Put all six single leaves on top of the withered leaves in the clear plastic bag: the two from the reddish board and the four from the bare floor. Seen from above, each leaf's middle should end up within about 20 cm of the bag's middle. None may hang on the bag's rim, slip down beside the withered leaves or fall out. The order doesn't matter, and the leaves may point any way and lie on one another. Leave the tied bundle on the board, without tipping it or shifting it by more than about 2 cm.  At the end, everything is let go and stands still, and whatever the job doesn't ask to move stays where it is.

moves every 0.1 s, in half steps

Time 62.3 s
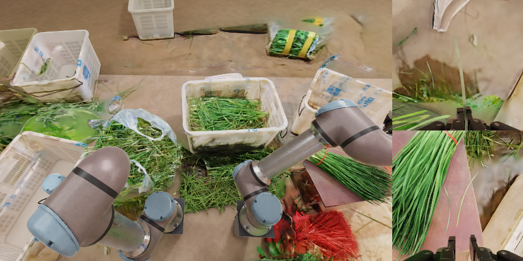C556 R734720386500600500504500600020 L361758313500600500402500479004

L631372483
L627394478
L618414472
L606434471
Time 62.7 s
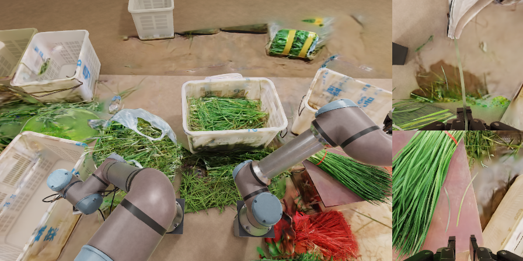C556 R734720386500600500504500600020 L377743311500600500402500479004

L590450473
L572466476
L553478482
L533488489
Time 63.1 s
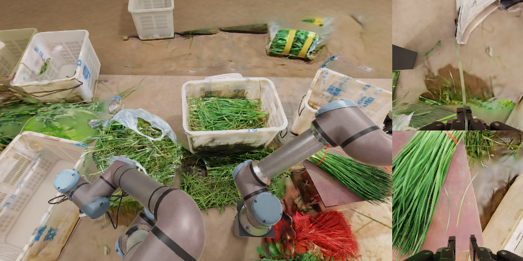C556 R734720386500600500504500600020 L386738308500600500402500479004

L519494492
L510498497
L506500498
hold
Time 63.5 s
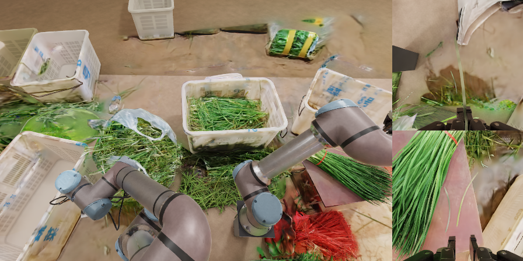C556 R734720386500600500504500600020 L388738308500600500402500479004

hold
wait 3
L496500506500504502495
L489498519500512502495
L477496542502528504495
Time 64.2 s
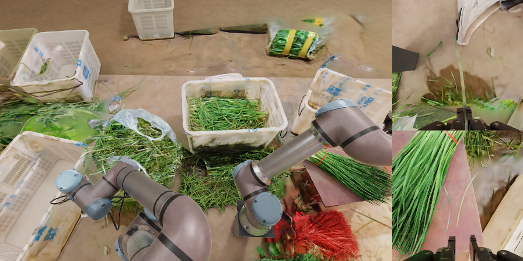C556 R734720386500600500504500600020 L388738308500600500402500481004

L463496567503546508495
L452494598505564510495
L444494627507582513495
L440494655507598515495
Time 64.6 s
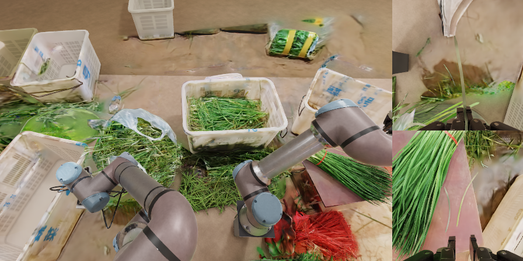C556 R734720386500600500504500600020 L383738319497600502400497505004

L442496681508610519495
L448500703508620521495
L460504720508628523495
L473508731508630525495
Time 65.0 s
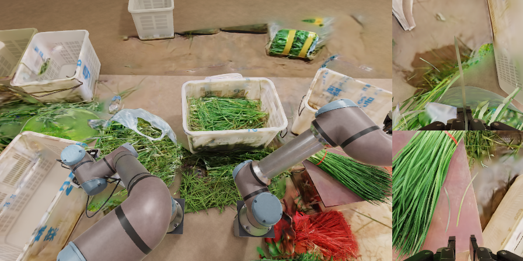C556 R734720386500600500504500600020 L376738342492599508415488551004

L487512738506632526495
L503516737506628528495
L517518729506624528495
L529520714506614526495
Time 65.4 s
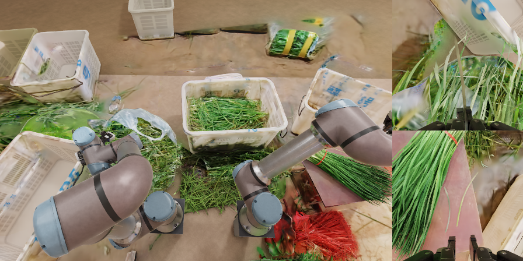C556 R734720386500600500504500600020 L376740369488598517455479587004

L536522694506604524495
L540520667506590522495
L537518635504572520495
L530512600503554514495
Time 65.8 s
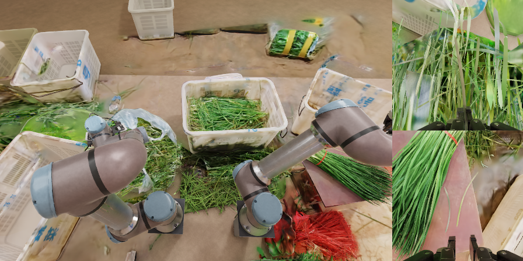C556 R734720386500600500504500600020 L381742390487596524494475597004

L519508565503534510495
L511504537502520506495
L504502520502510504495
L501500512
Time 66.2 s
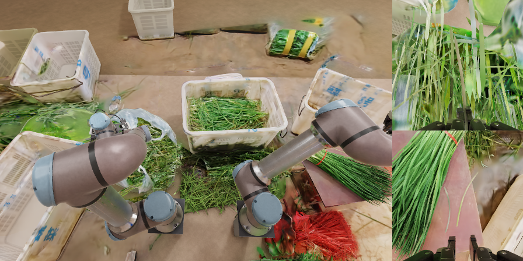C556 R734720386500600500504500600020 L383743396487596526505474596004

L498500506
L498500504
hold
hold
